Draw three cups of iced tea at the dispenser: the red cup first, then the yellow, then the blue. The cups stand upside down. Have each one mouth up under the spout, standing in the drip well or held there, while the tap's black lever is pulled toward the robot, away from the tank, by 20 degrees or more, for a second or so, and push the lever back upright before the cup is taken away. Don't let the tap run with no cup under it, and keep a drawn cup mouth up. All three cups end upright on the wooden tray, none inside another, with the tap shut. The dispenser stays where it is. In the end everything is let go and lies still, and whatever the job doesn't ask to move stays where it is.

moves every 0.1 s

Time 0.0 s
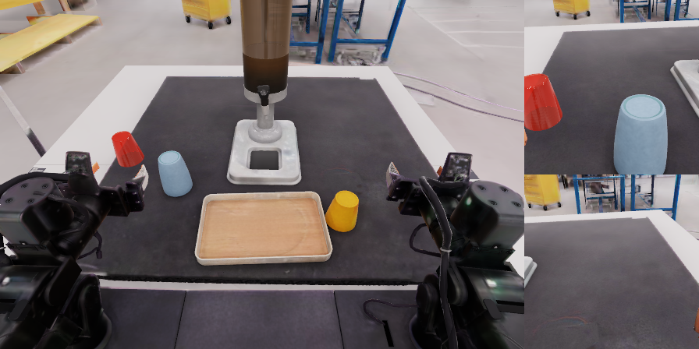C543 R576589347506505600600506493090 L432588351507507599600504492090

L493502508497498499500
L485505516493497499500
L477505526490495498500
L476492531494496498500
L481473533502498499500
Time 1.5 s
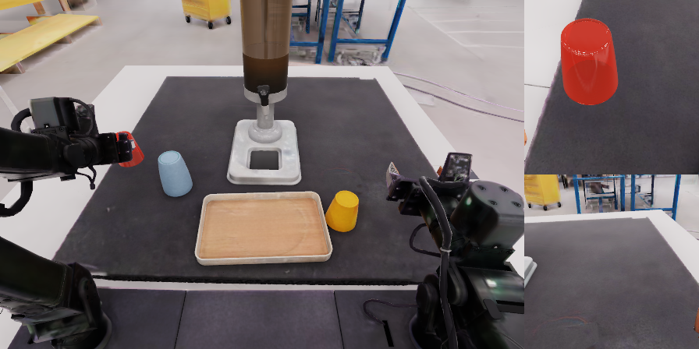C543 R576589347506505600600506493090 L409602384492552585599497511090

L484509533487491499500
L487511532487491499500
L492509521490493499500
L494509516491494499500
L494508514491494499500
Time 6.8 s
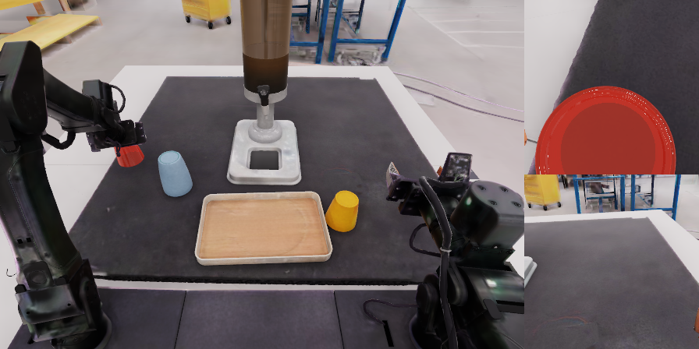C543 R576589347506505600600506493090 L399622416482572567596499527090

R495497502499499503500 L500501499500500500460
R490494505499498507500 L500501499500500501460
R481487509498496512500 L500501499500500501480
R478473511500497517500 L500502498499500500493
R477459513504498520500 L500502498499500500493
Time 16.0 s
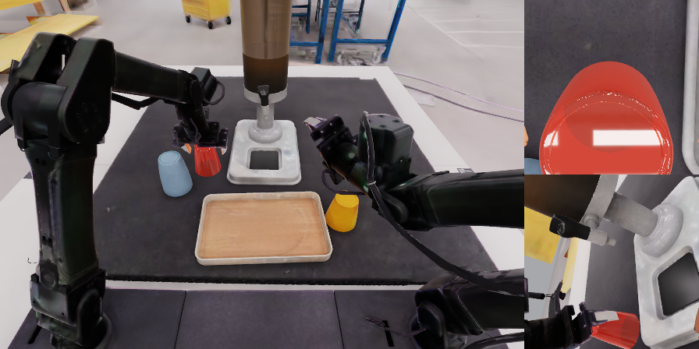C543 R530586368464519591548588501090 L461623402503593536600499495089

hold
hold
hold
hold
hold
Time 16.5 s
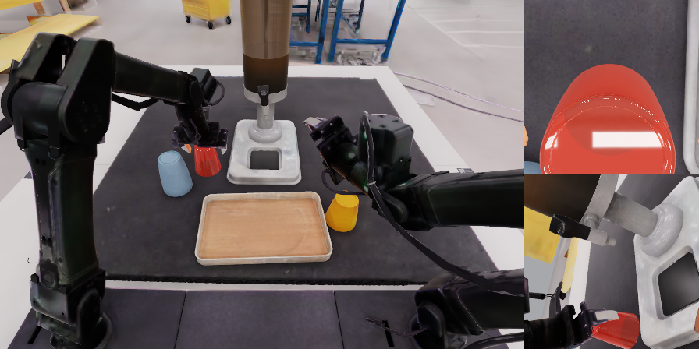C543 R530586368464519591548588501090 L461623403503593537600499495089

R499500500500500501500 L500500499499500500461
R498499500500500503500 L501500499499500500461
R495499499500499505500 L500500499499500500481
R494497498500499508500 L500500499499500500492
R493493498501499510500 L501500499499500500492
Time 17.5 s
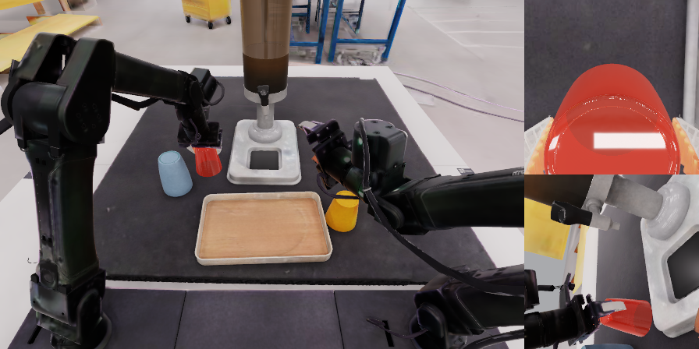C543 R526588367460519590540592499090 L461623403503593536600498495059

R494487500503500511500 L513454491501499487490
R494485500503500512500 L517450491504498481490
R493485500503500513500 L522451491506498477490
R492486499503499513500 L525454488506498473490
R492486499502499513500 L527459485506498471490
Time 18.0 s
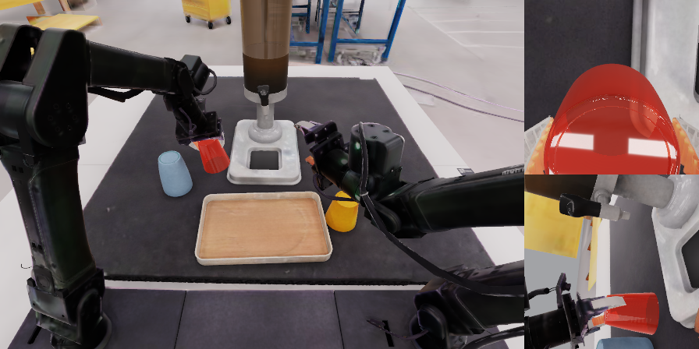C543 R523588366457515589531595499090 L467613396523591533597476499059

R493485499503500514500 L530460487506498470490
R493484499503500514500 L531459490507498469490
R493486499503500514500 L532456492508498468490
R494485500503500514500 L532454492509497468490
R494484500503500514500 L532453492510497467490
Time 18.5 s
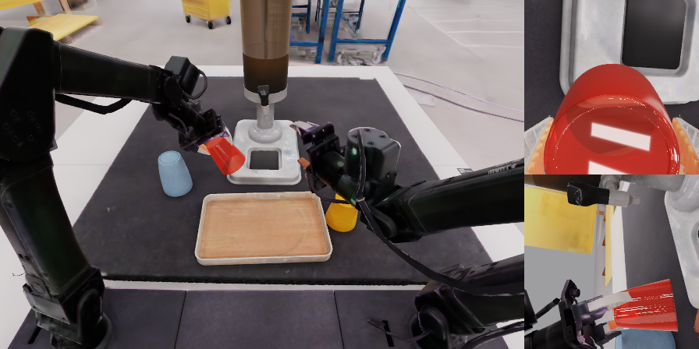C543 R519587365454511588521598499090 L476608389548581535585448505059

R494483500503501514500 L532451492510498467490
R494483499503501514500 L533450492511499467490
R495484500502501514500 L534448493511499467490
R497485501502502514500 L534447492511499466490
R497485501502502514500 L534445491512499466490
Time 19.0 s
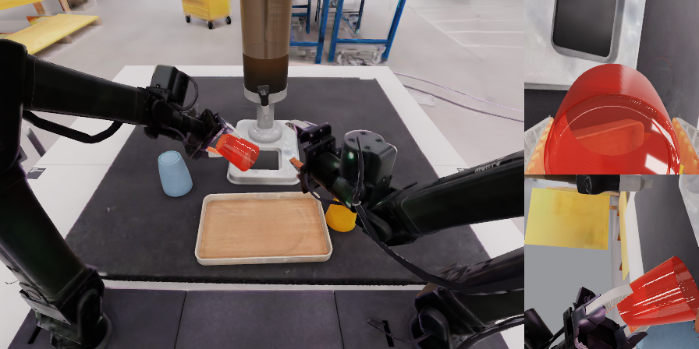C543 R516586364451507587511599498090 L483602384568561540563423510059

R497485500502502514500 L536443489512500466490
R497485500503502514500 L536441488513500466490
R497484500503502514500 L533440489513500467490
R498485501503502513500 L529441490514501470490
R500484501503502513500 L525442492514501473490
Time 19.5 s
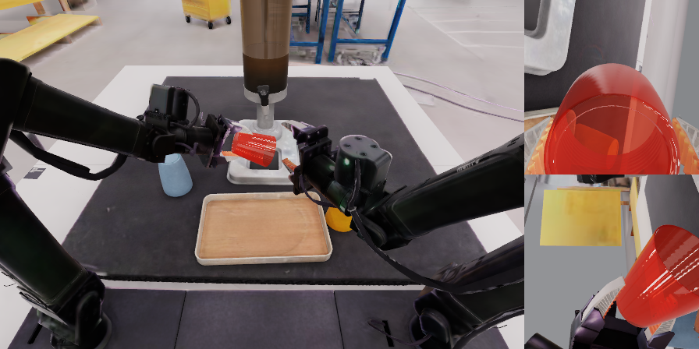C543 R513585363449503586502600498090 L493596379581537545536407512059

R502485502503502511500 L518446495514501480490
R502486501502502509500 L515450494513501482490
R501487501502502509500 L513454493513502484490
R501487501502502508500 L512458491512502485490
R501487501502502508500 L512460491512502486490
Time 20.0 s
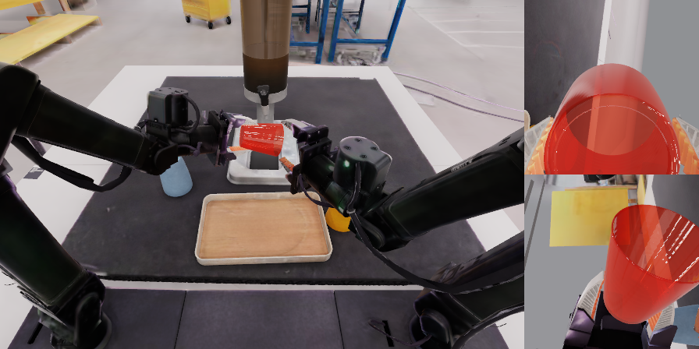C543 R512584362449500586497600498090 L497590378585523547521403510059

R502488502502502508500 L512462491511501487490
R501489502502502508500 L511464491511501487490
R501489502502502508500 L509467492510500488490
R502489502502502507500 L506470495510500491490
R503488502503503506500 L504473497509500493490
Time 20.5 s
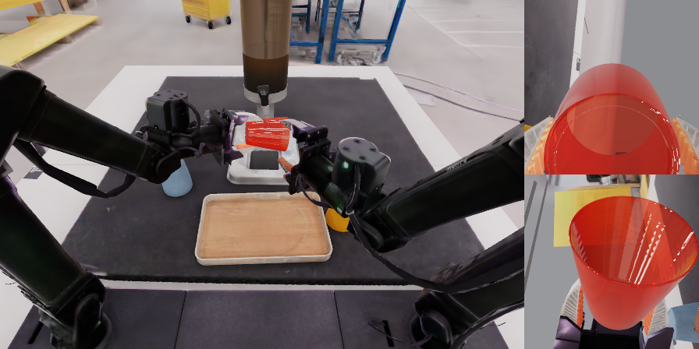C543 R511584362449499586494600498090 L500586375587514546512401508059

R503489502503503506500 L502476498509500495490
R503489502502503505500 L502478498508500495490
R503491502502502505500 L502479497508500496490
R502493501501501503500 L502479497508500496490
R501494501 L502482497508500497490
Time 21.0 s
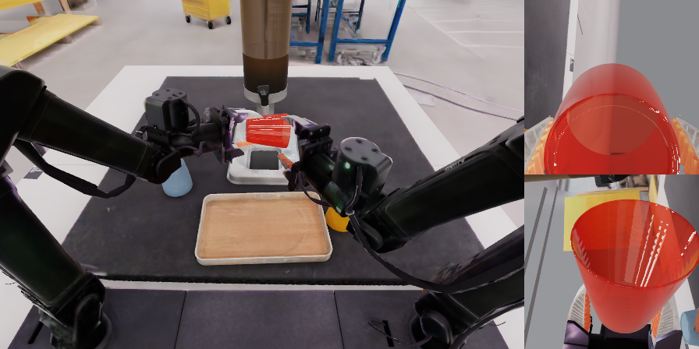C543 R512582363450495587490599499090 L500584375588511547510401505059

R501498501 L501484498507500497490
R501498501 L500487498505499498490
R501498501 L499490499504499499490
R501498501 L500494499
R500498500
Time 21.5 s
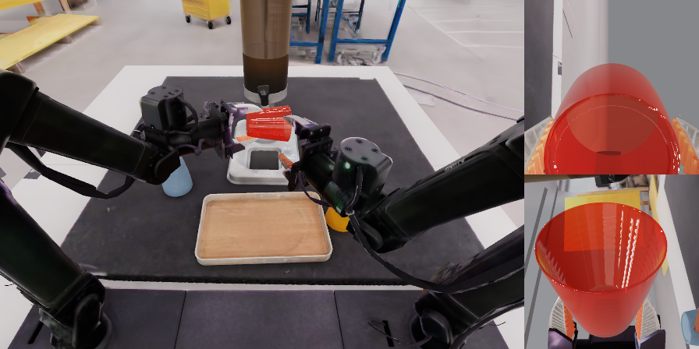C543 R512582363450495587489599499090 L500579375588506548507400500059

R500498500 L500502501
R499498500 L500503500
L500503500
R499498499 L500503500
R500498500 L500503500
L500503500
L500503500
L500503500
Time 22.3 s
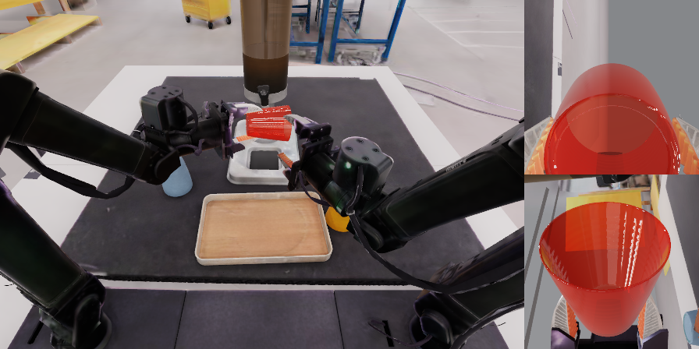C543 R512582363451495587489599500090 L500579375588506548507400499059

L500502500
L500502500
L500502500
L500503500
L500502500
R492500510 L500502500
R487499518 L500502500
R484500523500500499500
R488507518
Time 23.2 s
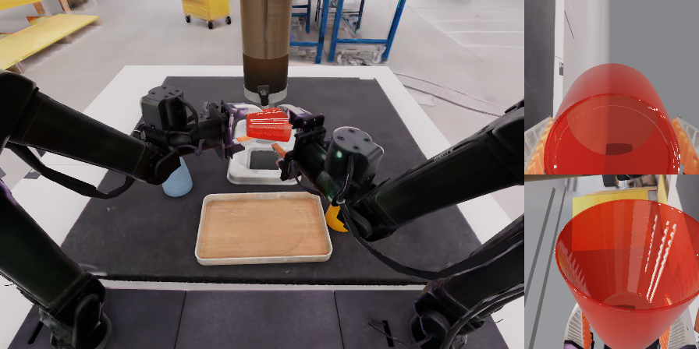C543 R509578367451492587487599502090 L500580375588507548508400500059

R491511515
R492509514
R491509515
R491510514
R492511512
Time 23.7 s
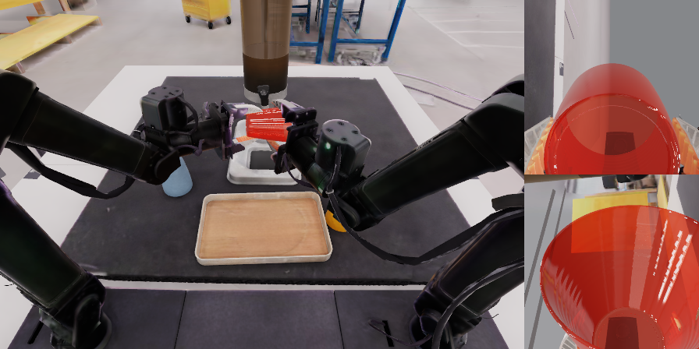C543 R506578371451492587487599502090 L500580375588507548508400500059

R492510511499499498500
R493510511
R493510511
R494508509
R495507507
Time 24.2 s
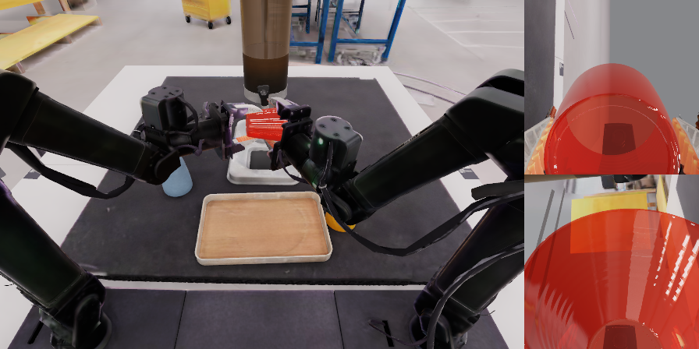C543 R504579374451492587487599502090 L500580375588507548508400500059

R497508505
R497509504
R497510504
R498510504
R498508503
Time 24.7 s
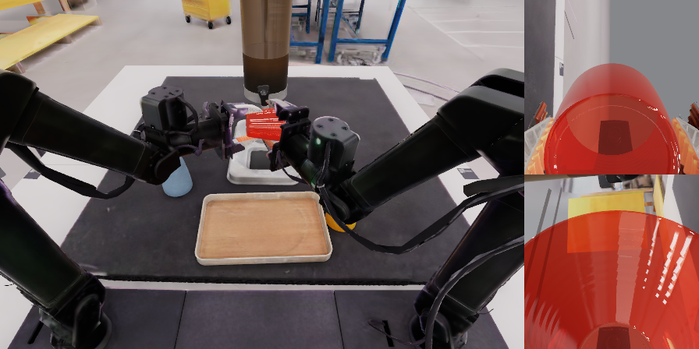C543 R504580375451494587488599501090 L500580375588507548508400500059

R499503501
hold
R499497500
R500497500
R500498500
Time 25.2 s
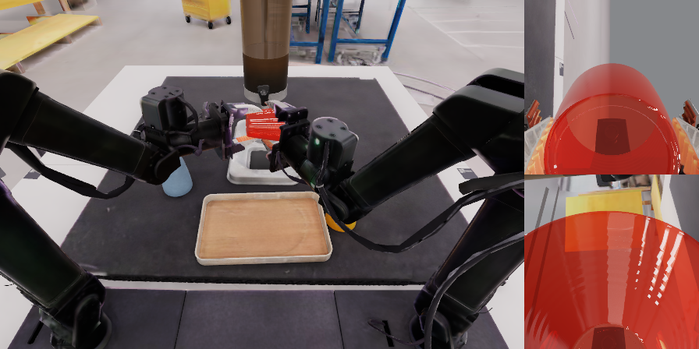C543 R503581375450495587489599500090 L500580375588507548508400500059

hold
hold
hold
hold
hold
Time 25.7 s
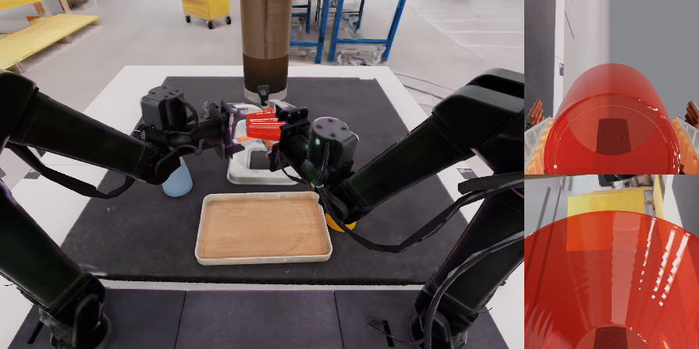C543 R503580375450494587489599501090 L500580375588507548508400500059

hold
hold
R500501500500501499470
R500501500500501499470
R500501500500501500485
R501500500500500500493
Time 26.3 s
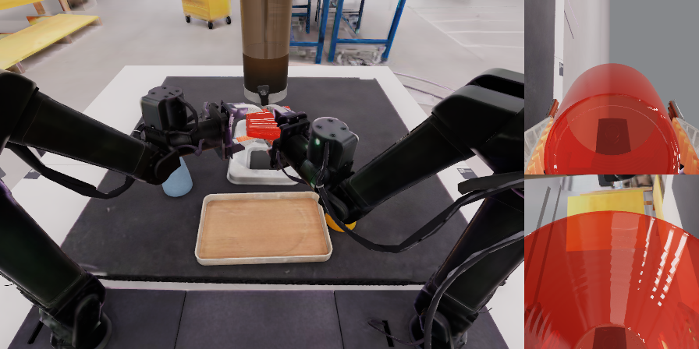C543 R503581375450494587489599501069 L500580375588506548508400499059

R501500500500500500493
R500500500500500500493
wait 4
L500500500499500500522
L500500500499500500522
L500500500499500500514
hold
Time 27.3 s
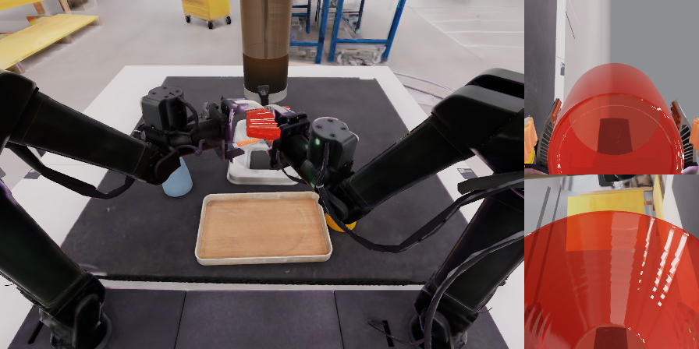C543 R503581375450494587489599501069 L500580375588507548508400500080

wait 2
R503500500 L499498500
R507501501 L497498499
R520504503501500498490 L489497496501500501500
R533507505502499495490 L482497494502499503500
R526513504504497489490 L485496497505498508500
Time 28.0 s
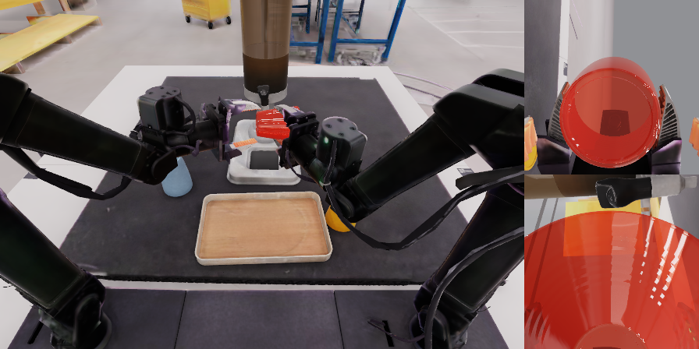C543 R511583378453496588493600501068 L498580374587509549510400501080

R509514501507493483490 L491496503508498514500
R494512499510490480490 L498498509509497518500
R489519500510489477490 L500496515511496520500
R489520502511490476490 L499493519512495521500
R491516505512491476490 L500493517513495522500
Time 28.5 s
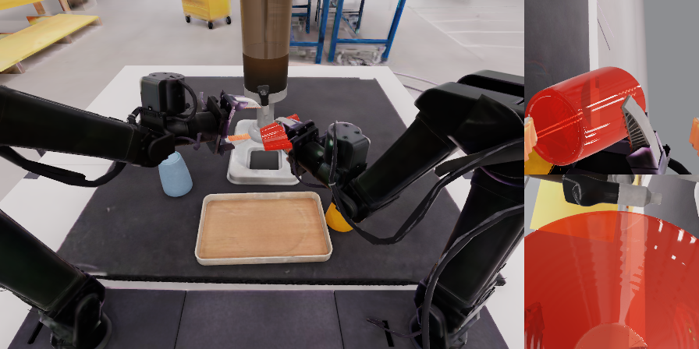C543 R511592380445502584518598509068 L497580378582522552529405494080

R490511506514491476490 L501494516513495523500
R491511507514492476490 L500495516512494523500
R491514507513492475490 L499496517512494523500
R492517507511492475490 L499497519512494523500
R493519507510492474490 L499499520512494524500
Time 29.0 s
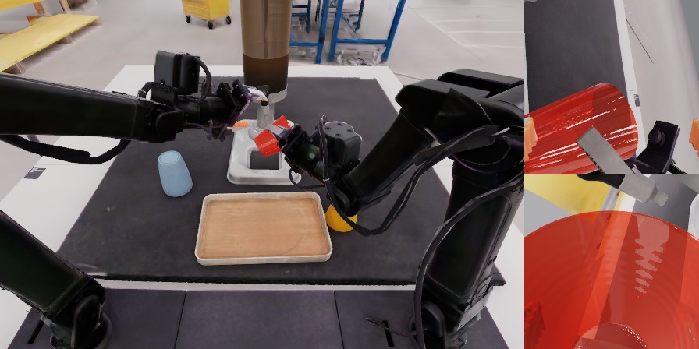C543 R508595383440505580541587526068 L498578383574532559550415484080

R493523507509492474490 L499502520511494524500
R493525507508492473490 L499505520510493524500
R493526507507493473490 L498505520510493524500
R494525506507493473490 L498503521510493524500
R495525506507493473490 L498501521510493524500
